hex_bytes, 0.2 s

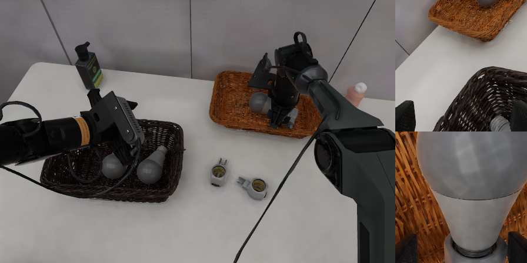R 226 624 487, 16 98 14, 44 -20 88, 64. L -123 501 369, 61 54 57, 49 31 -82, 68. Camera 675, 0 83 56, 100 0 0

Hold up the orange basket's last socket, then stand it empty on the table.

7FC8068377EA7EA7EA5A47FE802804800800800512
